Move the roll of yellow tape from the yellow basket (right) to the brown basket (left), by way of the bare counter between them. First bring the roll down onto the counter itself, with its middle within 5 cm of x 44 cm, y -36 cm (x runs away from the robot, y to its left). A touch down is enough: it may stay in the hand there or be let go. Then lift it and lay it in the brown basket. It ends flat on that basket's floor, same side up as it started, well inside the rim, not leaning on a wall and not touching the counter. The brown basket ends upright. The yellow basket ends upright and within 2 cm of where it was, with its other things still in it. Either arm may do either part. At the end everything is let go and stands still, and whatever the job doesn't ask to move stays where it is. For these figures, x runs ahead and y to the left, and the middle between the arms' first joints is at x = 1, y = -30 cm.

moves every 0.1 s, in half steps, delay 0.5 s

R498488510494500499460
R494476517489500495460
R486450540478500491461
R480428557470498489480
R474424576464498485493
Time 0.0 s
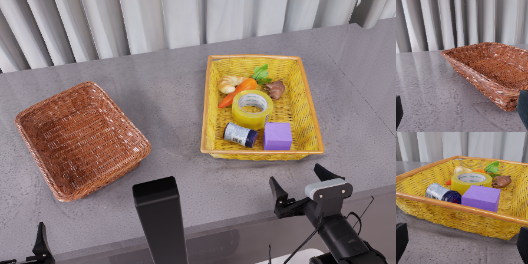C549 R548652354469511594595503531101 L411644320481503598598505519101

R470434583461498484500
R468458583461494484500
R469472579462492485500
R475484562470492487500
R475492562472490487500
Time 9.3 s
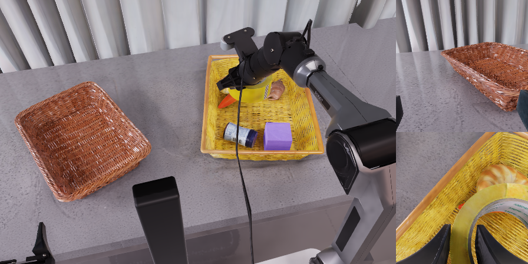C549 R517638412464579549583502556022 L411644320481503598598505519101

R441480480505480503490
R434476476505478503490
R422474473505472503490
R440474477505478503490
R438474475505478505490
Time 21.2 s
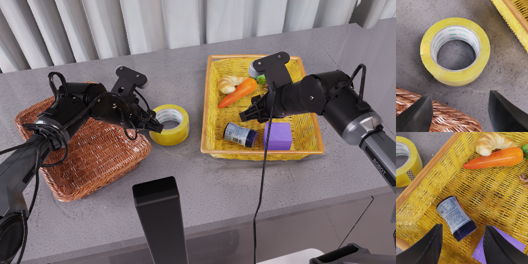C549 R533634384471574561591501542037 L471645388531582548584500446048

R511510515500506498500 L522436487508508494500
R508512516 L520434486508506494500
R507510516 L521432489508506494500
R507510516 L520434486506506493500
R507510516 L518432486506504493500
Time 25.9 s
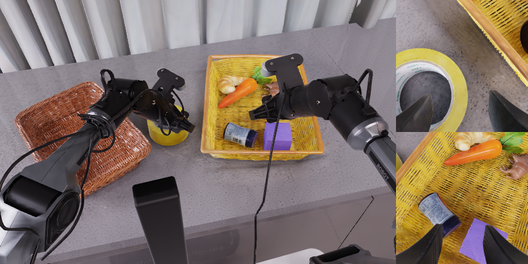C549 R538635385476574563593500536037 L486656397535583544578500438048

L512484503
L510478500
L508470500505502497500
L509462498507502496500
L507460497507502496500
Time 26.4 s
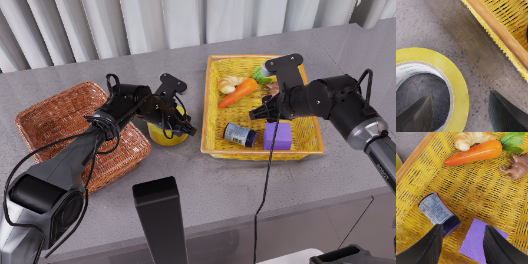C549 R538635385476574563593500536037 L487661398535583543578499438048

L505460497505502495500
L505460497505502495500
L505460497505502495500
L503462497505500495500
L503462497505500497500
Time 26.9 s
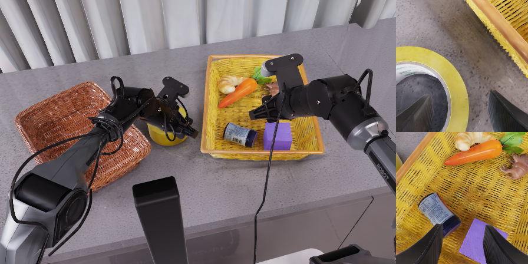C549 R538635385476574563593500536037 L487663398535584543578499438048

L503462497505502497500
L503462495505502495500
L503464495505502497500
L503464495505500497500
L503464495505500497500
L503464495505502497500
L501464494505502497500
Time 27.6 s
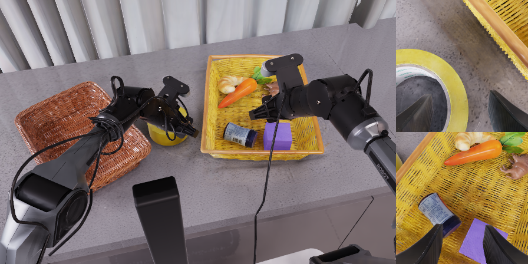C549 R538635385476574563593500536037 L488663399535583543578499438048

L501462496505502497500
L501464496505500497500
L501464496505500497500
L501464496505500497500
L501462494505502497500
L501464496505502497500
L501464496505500497500
L501464494505500497500
L501464494505500497500
L501464496505502497500
L500472498505502497500
L502480500505502497500
L501484502505500497500
L500480500505500495500
L500482500505500495500
L500482500505500497500
L501482502505502497500
L499482504505502497500
L500480502505502497500
L500472500505500495500
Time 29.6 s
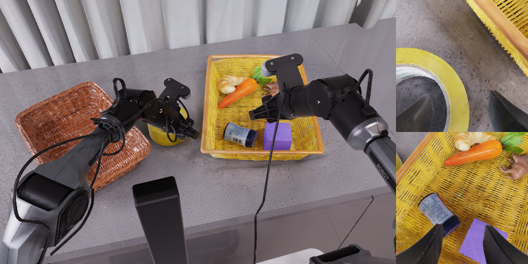C549 R538635385476574563593500536037 L488666399535583543578499437048

L500468498505500495500
L500468498505500495500
L500466498505500495500
L500464498505500495500
L500464498505500497500
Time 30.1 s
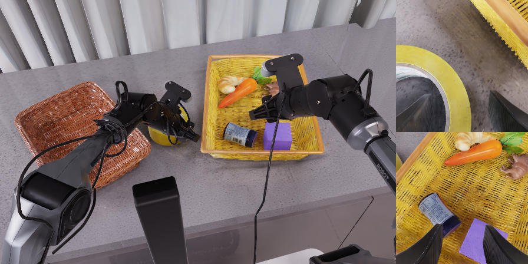C549 R538635385476574563593500536037 L488668400535583543578499437048

L501464496505500497500
L500464498505500495500
L499464498505500497500
L499464498505500497500
L499464498505500497500
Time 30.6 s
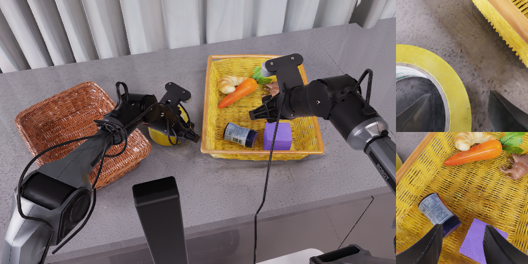C549 R538635385476574563593500536037 L488668400535583543578499437048

L499464498505500497500
L499464498505500497500
L499464498505500495500
L499464498505500497500
L499466498
L499466498
L499466498
L499466498
L499466498
L499466498
L500466498505500497500
L500470498
L500480498
L500486498
L500486498
L500486498500500498460
L500486498500500498460
L500488498500500498467
L500490500500500498479
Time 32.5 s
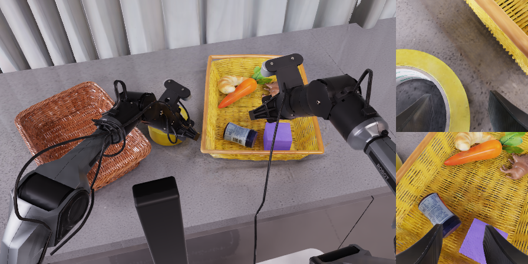C549 R538635385476574563593500536037 L488666400536582544578500437048

L502490500502500499479
L502488500502500499479
L502460500
L501432502
L501388502507500496490
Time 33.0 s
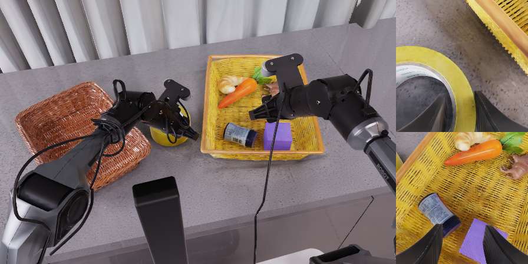C549 R538635385476574563593500536037 L488666399536583543578500437022

L500356508514498493490
L484344507521490491490
L469342503526482488490
L440382500518478492490
L420412500511476496490
L408438497504476501490
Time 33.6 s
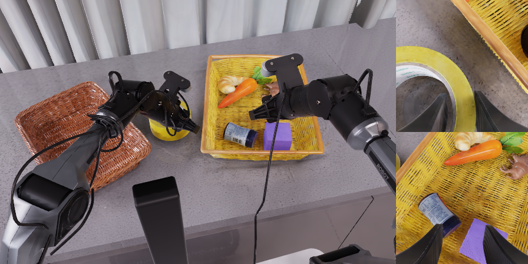C549 R538635385476574563593500536037 L489657399537583542577498436022

L428464499501482502490
L428476499501480502490
L423480496501478502490
L413480494501476502490
L426478501504480501490
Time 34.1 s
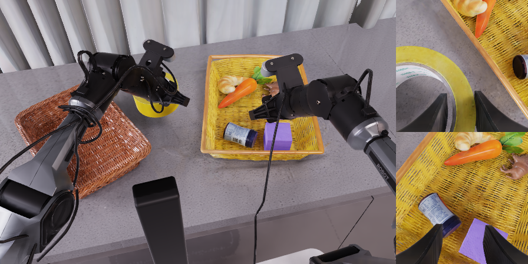C549 R538635385476574563593500536037 L479634398534578552585499447022

L424478500504480501490
L420482500503478503490
L410486497501474502490
L426488501503478503490
L424498500503478503490
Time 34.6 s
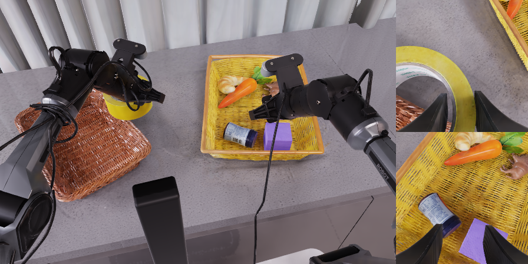C549 R538635385476574563593500536037 L464633396525581552591498459022

L422510498503476503490
L414516500505472503490
L431508506508478502490
L450526511507486504490
L469540511509492504490
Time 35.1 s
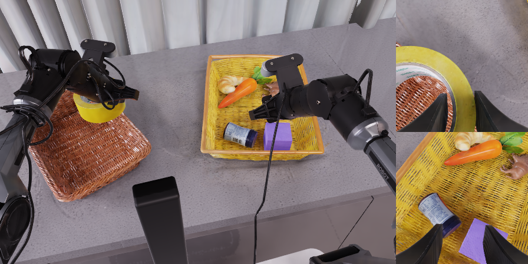C549 R538635385476574563593500536037 L449632394517583553596498473022

L477550511507494504490
L479544511507494504490
L480532514507496504490
L482512514510496502490
L486508515509498504490
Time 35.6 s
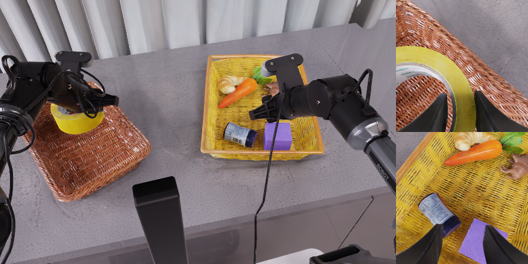C549 R538635385476574563593500536037 L438639391510584554599498485022

L490508514509498504490
L492510515507500504490
L492512515507500504490
L492512515507500504490
L492512515507500504490
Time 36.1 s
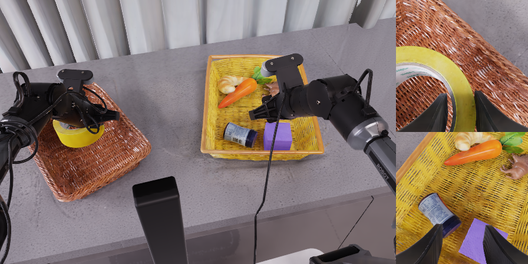C549 R538635385476574563593500536037 L436647391509584554599498488022

L493512513507500504490
L495506513507500504490
L495500513505500503490
L494494515505500503490
L492494515507500504490
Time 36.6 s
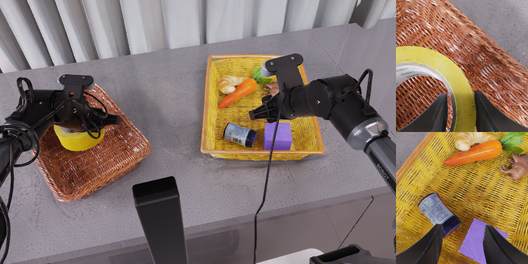C549 R538635385476574563593500536037 L436651391508583555599498488022

L492494515507500504490
L494494515505500503490
L495494513505500503490
L495494513505500503490
L495494513505500503490
L493494513505500503490
L493494513505500503490
L493494513505500503490
L495494513505500503490
L495494513505500503490
L495494513505500503490
L495494513505500503490
L495494513505500503490
L495494513505500503490
L495494513505500503490
L497494514505502503490
L497494514505502503490
L497494514505500503490
L497494514
L495494513
L495494513
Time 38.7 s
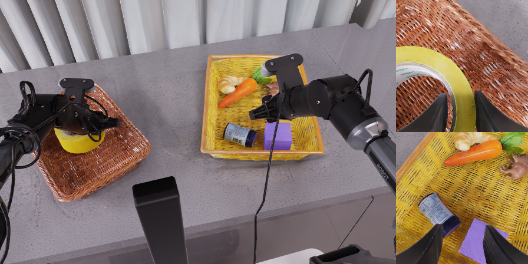C549 R538635385476574563593500536037 L436652391508583555599499488022

L497494514
L495500511
L495506511501500502490
L494510509
L494516507
L495520505497502503490
L494522507
L494524507
L494528507
L494528509
